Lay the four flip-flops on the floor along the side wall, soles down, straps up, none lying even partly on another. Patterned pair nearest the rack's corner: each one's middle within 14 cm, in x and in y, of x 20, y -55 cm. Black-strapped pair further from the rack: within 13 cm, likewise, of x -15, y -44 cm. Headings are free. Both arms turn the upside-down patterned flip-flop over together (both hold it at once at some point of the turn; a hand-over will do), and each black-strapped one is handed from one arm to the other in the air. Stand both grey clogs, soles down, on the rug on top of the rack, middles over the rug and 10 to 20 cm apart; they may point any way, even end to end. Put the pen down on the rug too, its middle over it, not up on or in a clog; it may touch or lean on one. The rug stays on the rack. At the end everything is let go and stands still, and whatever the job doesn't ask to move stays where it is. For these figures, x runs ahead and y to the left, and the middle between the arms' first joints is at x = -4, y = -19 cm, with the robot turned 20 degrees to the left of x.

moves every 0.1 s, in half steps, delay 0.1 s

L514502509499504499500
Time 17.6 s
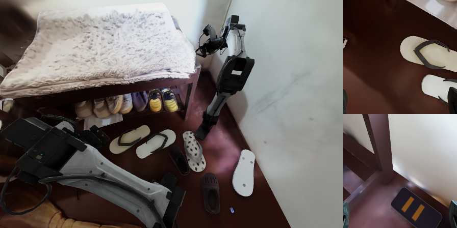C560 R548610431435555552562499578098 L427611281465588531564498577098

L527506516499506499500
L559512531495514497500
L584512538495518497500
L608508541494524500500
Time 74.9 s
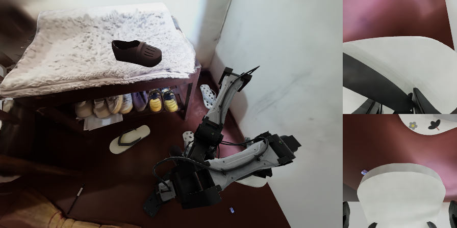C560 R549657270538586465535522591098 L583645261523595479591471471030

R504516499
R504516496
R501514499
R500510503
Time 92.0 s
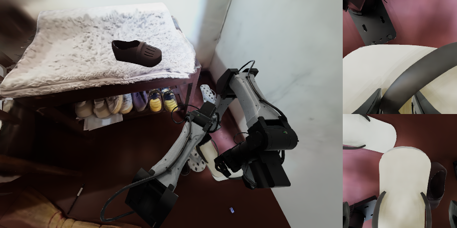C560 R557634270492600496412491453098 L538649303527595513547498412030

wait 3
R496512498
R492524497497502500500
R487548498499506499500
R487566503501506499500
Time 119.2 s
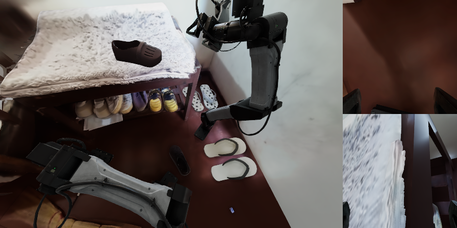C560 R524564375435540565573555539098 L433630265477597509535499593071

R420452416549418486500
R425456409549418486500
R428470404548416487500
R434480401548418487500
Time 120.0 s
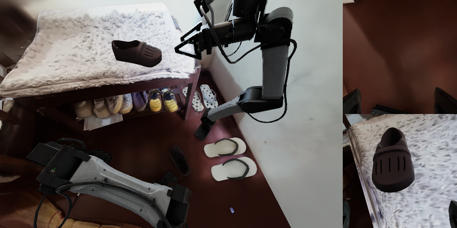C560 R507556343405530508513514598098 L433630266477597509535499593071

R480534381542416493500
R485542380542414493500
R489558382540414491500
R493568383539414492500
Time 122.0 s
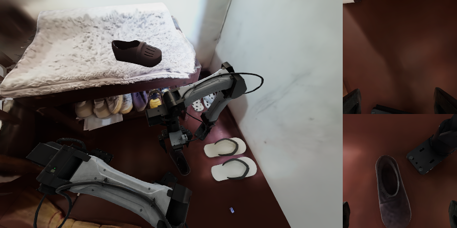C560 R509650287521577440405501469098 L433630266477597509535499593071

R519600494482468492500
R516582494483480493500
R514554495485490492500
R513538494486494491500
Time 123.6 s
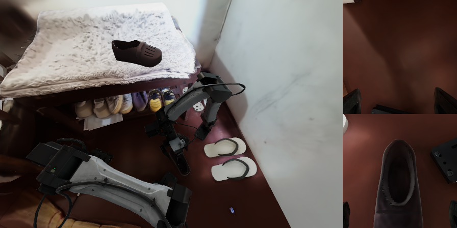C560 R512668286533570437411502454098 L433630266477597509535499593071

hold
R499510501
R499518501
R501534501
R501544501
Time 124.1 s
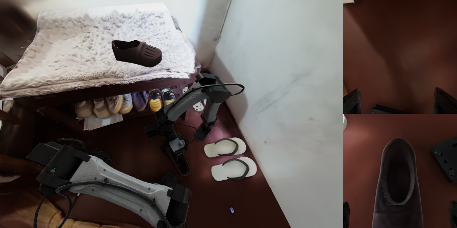C560 R512670286533570437411501454098 L433630266477597509535499593071

R504554502
R504558502
R505554503
R504548502
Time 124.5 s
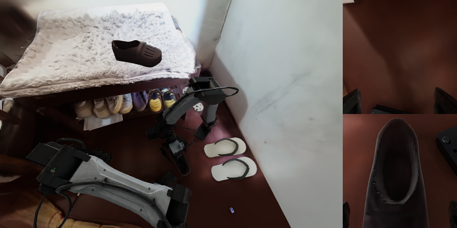C560 R512680286533570437411501454098 L433630266477597509535499593071

R504534502
R504524502
R501514501
R501506501
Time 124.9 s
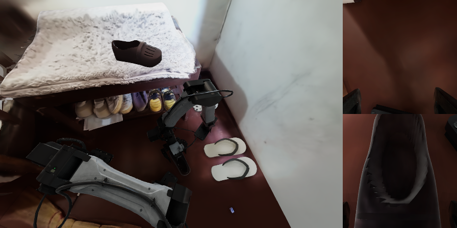C560 R512685286534570437411502454098 L433630266477597509535499593071

hold
hold
hold
R500502500501500501460
R500502500501500501460
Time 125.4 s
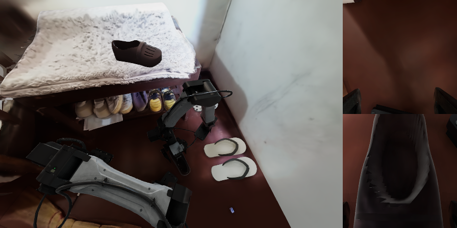C560 R512685286534570437411502454079 L433630266477597509535499593071

R500500500501500501460
R500500500501500501460
R500500500501500501460
R500500500501500501460
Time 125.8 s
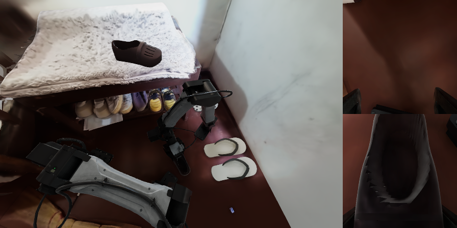C560 R512685286534570437411502454064 L433630266477597509536499593071

R500500500501500501460
hold
hold
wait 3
R499490501501500501507
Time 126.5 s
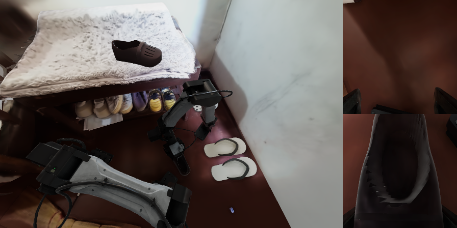C560 R512685286533570437411502455064 L433630266477597509536499593071

R499482501
R496460501501502501500
R494438500
R486410496505510506500
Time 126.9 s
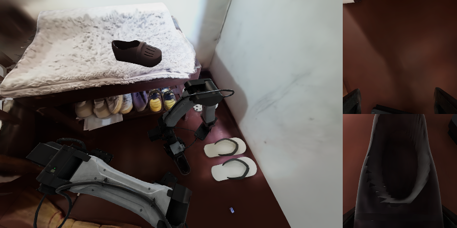C560 R514682287535571439411505455064 L433630266477597509536499593071

R471392491511516512500
R459374496517532517500
R457368500523544517500
R452364513525560516500
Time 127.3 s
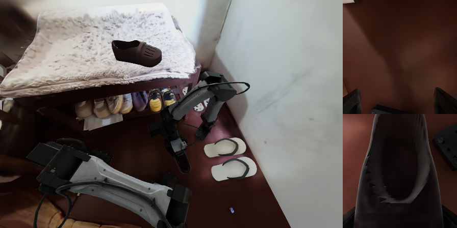C560 R512665288522578442406502466064 L433630266477597509536499593071

R446362521523568514500
R440360529519576515500
R436358533515580516500
R438354539509582519500
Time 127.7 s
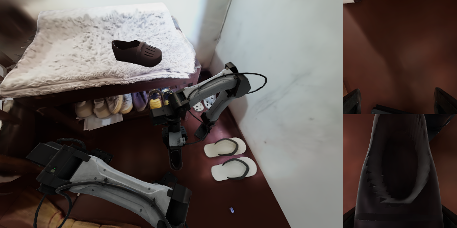C560 R504645292496586448400495500064 L433630266477597509536499593071

R441348542503584521500
R449340539497580527500
R457332538494578529500
R470324532489572533500
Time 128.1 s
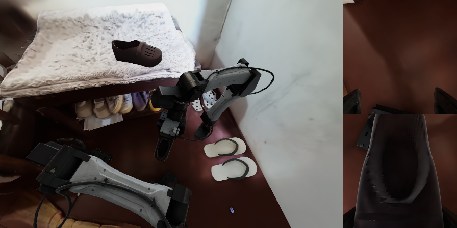C560 R496622298466584457409482538064 L433630266477597509536499593071

R480318526485566537500
R488314532479560540500
R495314542475558541500
R502318557472558541500
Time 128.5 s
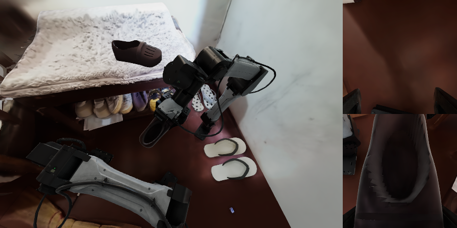C560 R493595301438571465430471565064 L433630266477597509536499593071

R510324566469556538500
R513340584468558536500
R511354597467560535500
R514380618470564529500
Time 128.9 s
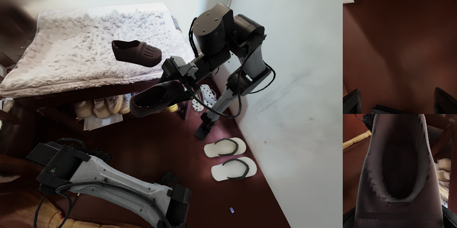C560 R496568312417550474456471585064 L433630266477597509536499593071

R518394629473568527500
R521416636476570524500
R523430637477572523500
R521454639479572516500
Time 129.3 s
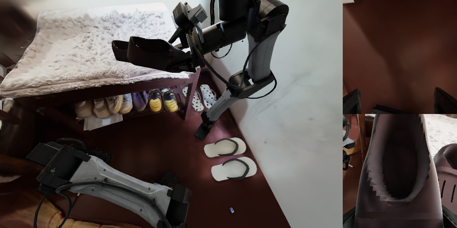C560 R498554334407537504496480598064 L433630266477597509536499593071

R517466637481570512500
R507490638478566506500
R500504636479562503500
R492522624476552497500
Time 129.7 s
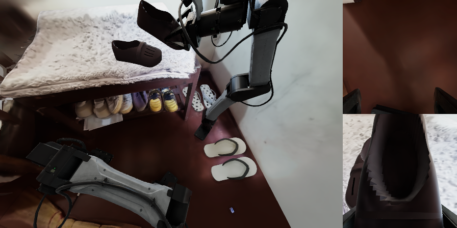C560 R501553360416537540539490592064 L433630266477597509536499593071

R484530615476542497500
R479538588478528493500
R478544562479516492500
R475544535482506489500
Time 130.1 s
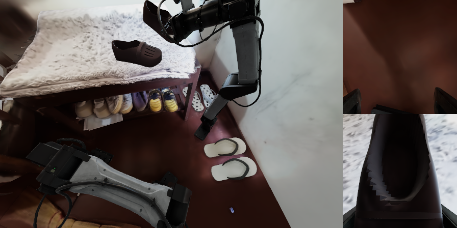C560 R498560378428547552558498582064 L433630266477597509536499593071

R478548520484502488500
R482542510488500489500
R487538509491500490500
R491524505495498494500
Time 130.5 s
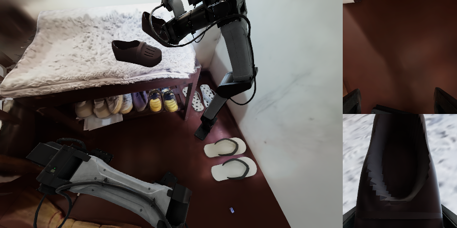C560 R495568380433556549559499581064 L433630266477597509536499593071

R494514502496498498500
R497512503
R496510501
R497508503
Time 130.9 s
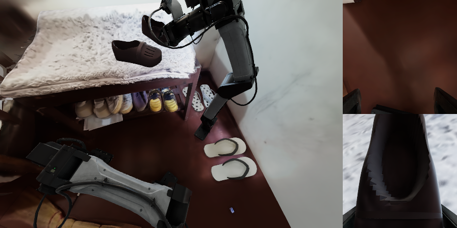C560 R495568381433556549558500581064 L433630266477597509536499593071

R497508503
R497508503
R496508501
R496508501
R497508503
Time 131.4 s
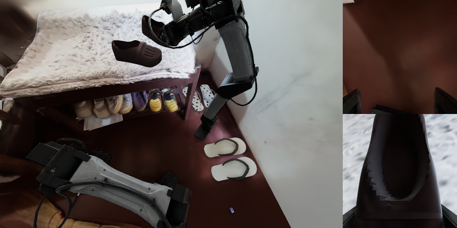C560 R495568381432556548558501581064 L433630266477597509536499593071

R497508503
R496506501
R497506503
R497506503
R497504503
R497504503
R497504503
R496502501
R496502501
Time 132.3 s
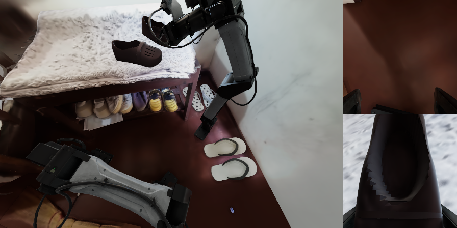C560 R495569381432556548558501581064 L433630266477597509536499593071

R499502501
hold
hold
R499502501500500497535
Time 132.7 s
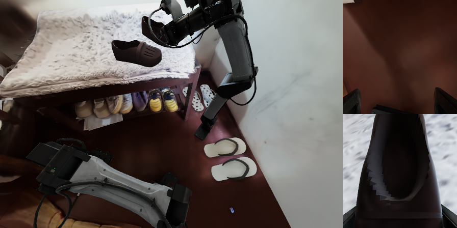C560 R495569381433556548558501581064 L433630266477597509536499593071

R499502501500500497535
R501496499503500500519
R507484493505502506500
R510484494504502504500
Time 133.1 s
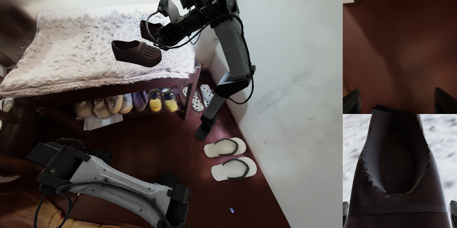C560 R493571382434560546558500582097 L433630266477597509536499593071

R510484494504502504500
R510484494502502506500
R510484494502502506500
R518484487
R525484483
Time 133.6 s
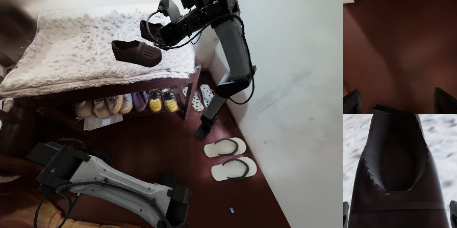C560 R494570381434558547558500581097 L433630266477597509536499593071

R540482473
R552484462
R559476458
R562470456504500507500
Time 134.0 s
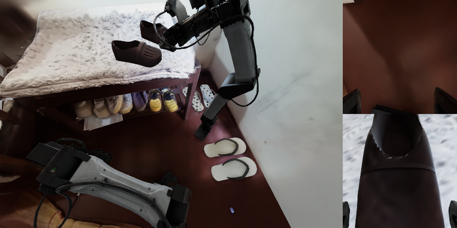C560 R502569376435560546558500582097 L433630266477597509536499593071

R550472466505500509500
R537480475504500507500
R518492487
R504498496
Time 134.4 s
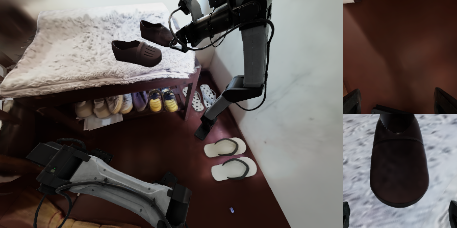C560 R509565370432555548558500582097 L433630266477597509536499593071

hold
hold
hold
hold
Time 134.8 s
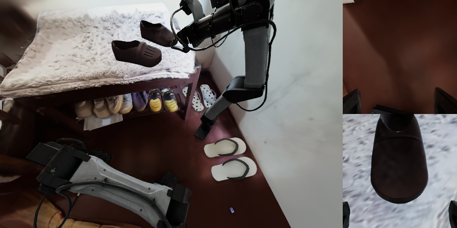C560 R510565370432555548558500582097 L433630266477597509536499593071

R497502503
R496502504
R494504502
R496502501
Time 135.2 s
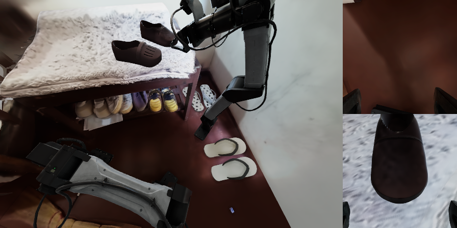C560 R509565370432555548558500582097 L433630266477597509536499593071

hold
hold
hold
L493502495499506499471
L486506493499510499471
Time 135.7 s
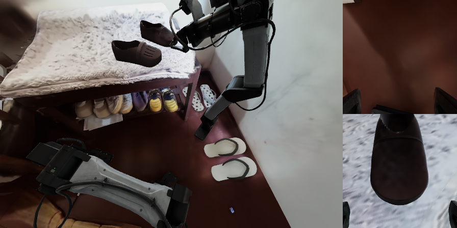C560 R509565370432556548558500582097 L433630265477597509536499593057

L470510487500522497485
L457514482502530496500
L443518475504544496500
L435516472507554499500
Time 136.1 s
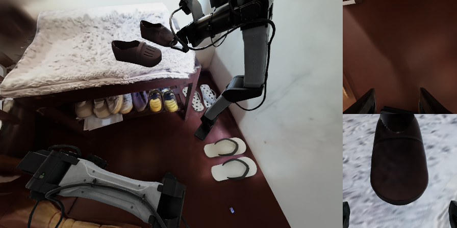C560 R509565370432556548558500581097 L428633261482598510544499590043

L430518469510562502500
L428522467513568502500
L427528466515572505500
L426530464518574508500
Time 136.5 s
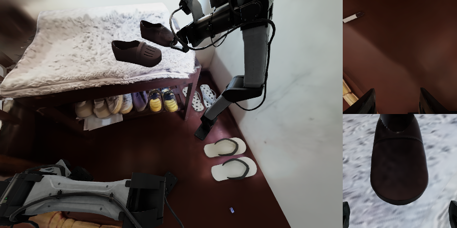C560 R509565370432556548558500581097 L416639254490598518566493575043

L426534464521576511500
L423538464523578514500
L420546467523580517500
L420552470524580518500
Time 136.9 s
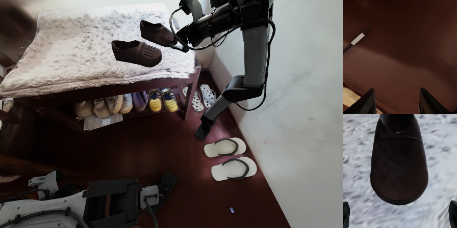C560 R509565370432556548558500581097 L404647245497595530587488548043

L418560479526580520500
L414566488526580523500
L422572500523574523500
L433576509521566521500
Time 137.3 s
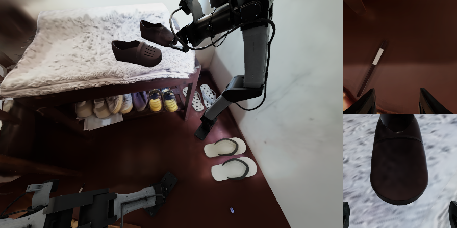C560 R509565370432556548558500581097 L390660242504592539599491511043

L454568511517548517500
L468562512512532513500
L481544512509518510500
L491532511508510506500
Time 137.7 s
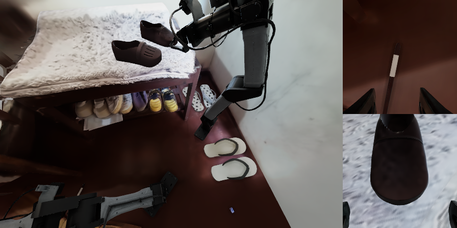C560 R509565370432556548558500581097 L384671242505591542600498492043

L504524510509506498500
L511522512509504495500
L509520510509502495500
L509518510507502493500
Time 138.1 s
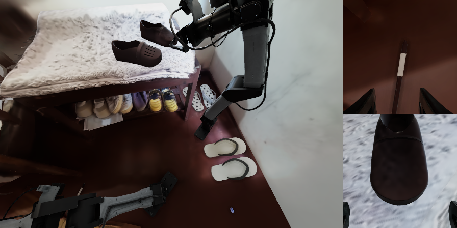C560 R509565370432556548558500581098 L383672242504590542599500490043

L511516512507502493500
L508516512506502495500
L508514509506500495500
L505510506
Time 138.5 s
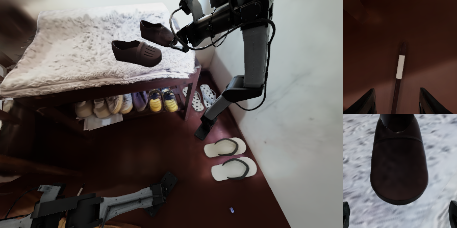C560 R509565370432556548558500581098 L384673242506590544599499489043

L503506503
hold
hold
hold
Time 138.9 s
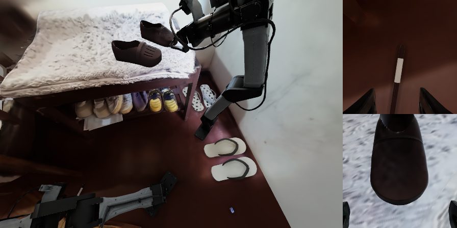C560 R509565370432556548558500581098 L384674243506589545599498489043

L500512500
L497522500
L494544500500502500500
L494558500
L500562500
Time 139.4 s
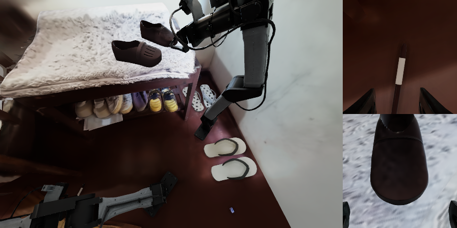C560 R509565370432556548558500581098 L383680243506589545599499489043

L503556500
L503536500
L500524500
L499510499
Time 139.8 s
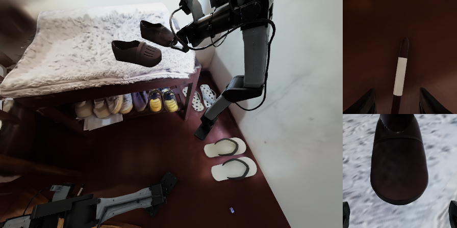C560 R509565370432556548558500581098 L384687243507589546599498489043

L499508499
L501506499
L501506499
L501508499
L501508499
L500506497
L503506497
L501506499
L501506499
L501506499
L503506497
L503506497
L501506499499500499460
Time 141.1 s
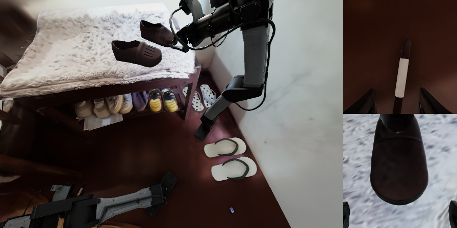C560 R509565370432556548558500581098 L383687243506588546599499489043

L503506497499500499460
L507506496497500497481
L507506496496500496494
L507506496496500496494
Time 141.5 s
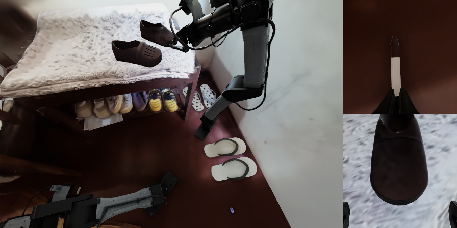C560 R509565370432556548558500581098 L382688243505588547599501489007

L506506495497500497494
L507506496
L506506498
L506506498
L506506498
L506506498
L506506498
L506506498
L506506498
L506506498
L506506498
L506506498
L506506498
L506506498
L506496498
L504486496
L503464495496502498495
L499442493
L484404485491504514495
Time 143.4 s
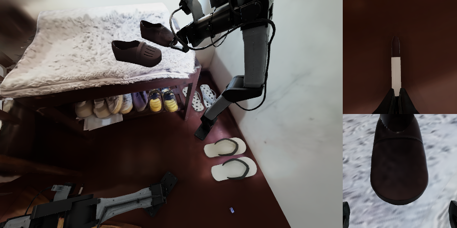C560 R509565370432556548558500581098 L387687243513588545599492488006

L467366478487506528495
L466326471478510541495
L467292465469514552495
L475268474465516560495
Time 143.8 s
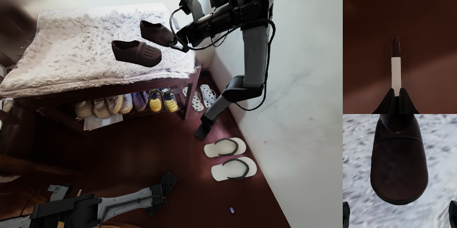C560 R509565370432556548558500581098 L388674239511592537599494485006

L487266488465516560495
L506278516474516555495
L518288535481514554495
L529298557493512552495
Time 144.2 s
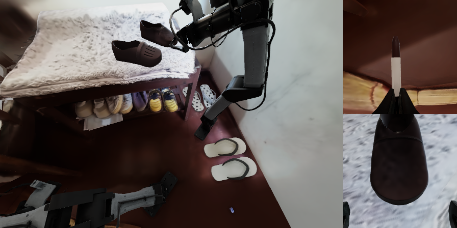C560 R509565370432556548558500581098 L389645240494597522597511476006

L537302574504508553495
L537308593517502552495
L539314607527496551495
L538320621538490546495
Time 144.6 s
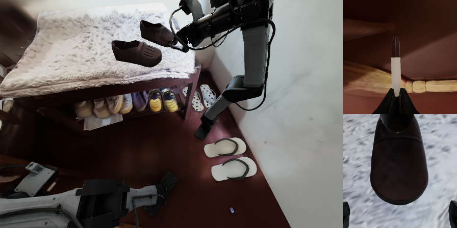C560 R509565370432556548558500581098 L394623251476594523591530472006

L542322629547486541495
L547322629555482534495
L555322625559480531495
L562322619564478527495
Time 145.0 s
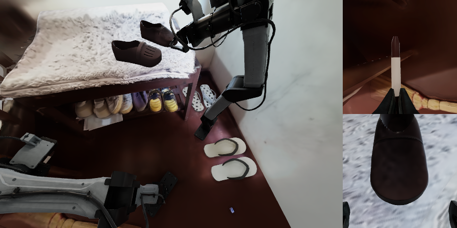C560 R509565370432556548558500581098 L397604271463585538588546484006

L570322612567478524495
L579322604570478518495
L585326599570478513495
L588332596573480507495
